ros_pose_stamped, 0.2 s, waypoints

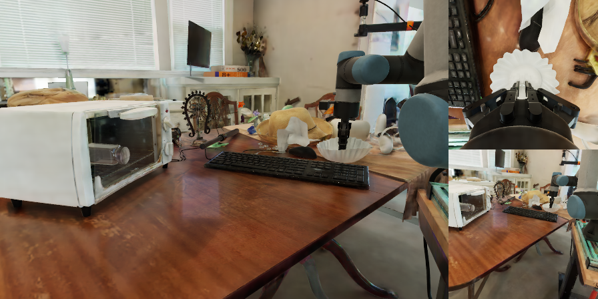R 307 -361 40, 0 -1 -100, 1 -100 1, 13. Camera 275 624 258, 41 -88 -23, -91 -42 0
pose: {position: {x: 0.3072, y: -0.3614, z: 0.0398}, orientation: {x: 1.000, y: 0.004, z: 0.002, w: 0.003}}
gripper: {position: 0.0132}

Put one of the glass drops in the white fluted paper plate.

pose: {position: {x: 0.3071, y: -0.3606, z: 0.0369}, orientation: {x: 1.000, y: 0.004, z: 0.001, w: 0.001}}
gripper: {position: 0.0000}
